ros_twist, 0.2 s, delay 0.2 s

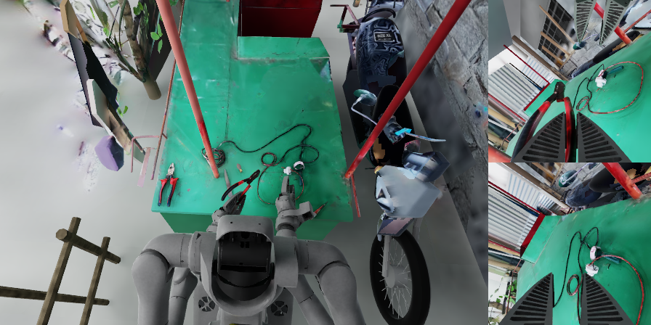R 368 -170 167, 93 -10 -37, -37 -49 -79, 45. L 327 27 104, 88 -46 -9, -38 -57 -73, 16. Camera -158 -4 1291, 48 2 -88, 5 -100 1

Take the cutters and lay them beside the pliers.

right_twist: {linear: {x: -0.029, y: -0.047, z: -0.019}, angular: {x: 0.01, y: 0.07, z: 0.27}}
right_gripper: {position: 0.046}
left_twist: {linear: {x: -0.036, y: 0.084, z: 0.000}, angular: {x: -0.15, y: 0.19, z: 0.05}}
left_gripper: {position: 0.000}
